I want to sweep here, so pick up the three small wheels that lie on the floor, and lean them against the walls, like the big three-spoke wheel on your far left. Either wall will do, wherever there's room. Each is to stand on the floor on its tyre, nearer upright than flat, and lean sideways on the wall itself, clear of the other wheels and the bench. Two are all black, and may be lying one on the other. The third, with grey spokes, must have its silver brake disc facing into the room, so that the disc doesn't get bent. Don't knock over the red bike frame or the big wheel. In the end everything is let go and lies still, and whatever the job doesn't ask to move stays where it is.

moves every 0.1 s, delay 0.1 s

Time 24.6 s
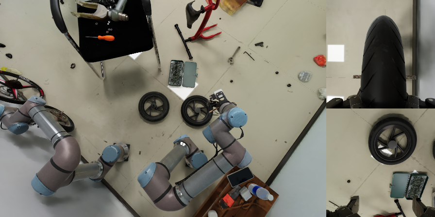C578 R573730312504588547400500508087 L278770294507600508434510425057

L498505498502500499490
L498504498
L498504499
L498504499501500498490
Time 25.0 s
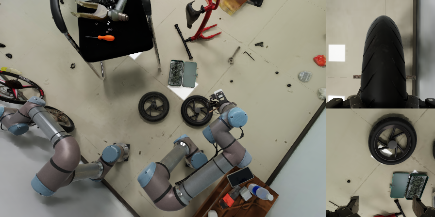C578 R573730312504588547400500508087 L277771293507599509434511425057

L498504499
L498504499
L498503499501500499490
L498503499
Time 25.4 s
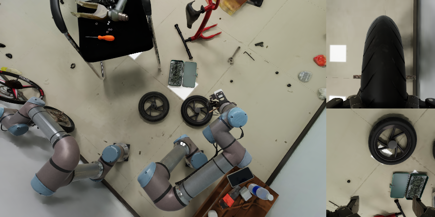C578 R573730312504588547400500508087 L277772293508599509435512425057

L498503499
L498503499
L499503499
L500502500
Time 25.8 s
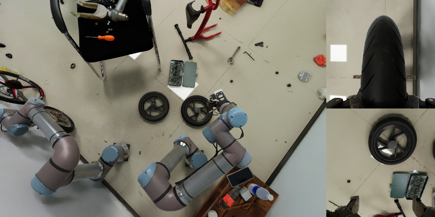C578 R573730312504588547400500508087 L277773292508599510435513425057

hold
hold
hold
L500500500501500499531
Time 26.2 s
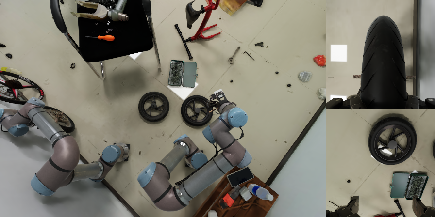C578 R573730312504588547400500508087 L276773292508599510435513425057

L500500500501500499531
L497501497497500502531
L494502493493500506531
L491502490489500509526
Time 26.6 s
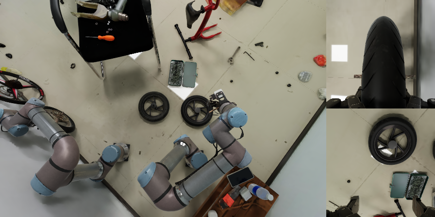C578 R573730312504588547400500508087 L276773292509599510435513425069

L489503488487500511512
L489504486486500512500
L488504485485500513500
L487504484485500513500
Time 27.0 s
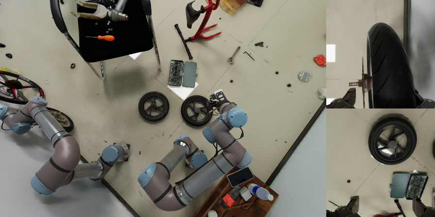C578 R573730312504588547400500508087 L274774289500600500434500425088

L486504484485500513500
L486503483485500513500
L485503483485500513500
L485502483485500514500
